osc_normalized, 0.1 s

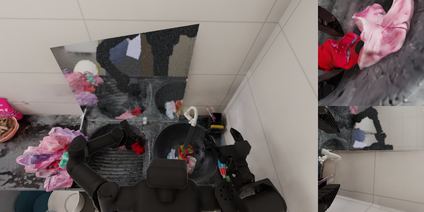R 268 -232 481, 95 12 -28, 13 -99 1, 105. L 415 188 -106, 6 -9 -99, 47 -88 10, 76. Camera -102 47 1264, 53 -2 -85, -1 -100 2

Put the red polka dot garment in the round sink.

[0.000, 0.000, 0.000, 0.000, 0.000, 0.000, -1.00, 0.000, 0.000, 0.000, 0.000, 0.000, 0.000, -0.43]
